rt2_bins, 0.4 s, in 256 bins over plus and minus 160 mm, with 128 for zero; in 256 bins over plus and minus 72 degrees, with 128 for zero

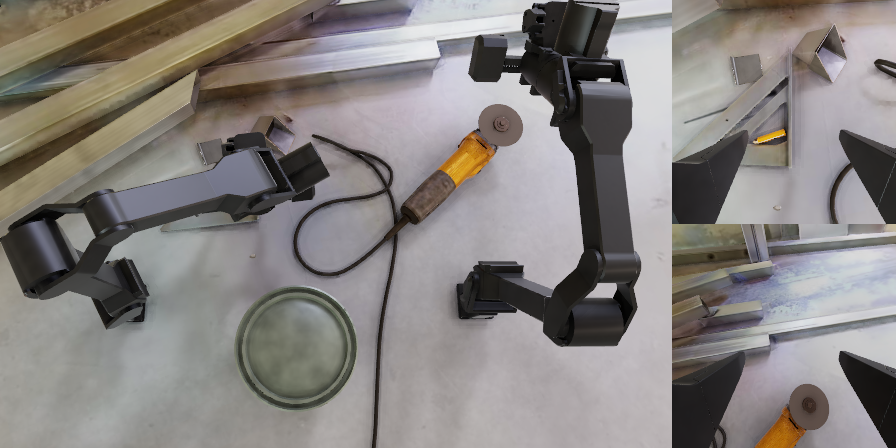R 356 -313 281, 76 -2 -65, 0 -100 2, 86. L 196 93 82, 41 7 -91, 15 -99 -1, 86. Camera -115 53 966, 26 -11 -96, -2 -99 11

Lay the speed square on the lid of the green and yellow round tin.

0 128 128 128 128 128 128 0 133 129 119 128 129 128 137
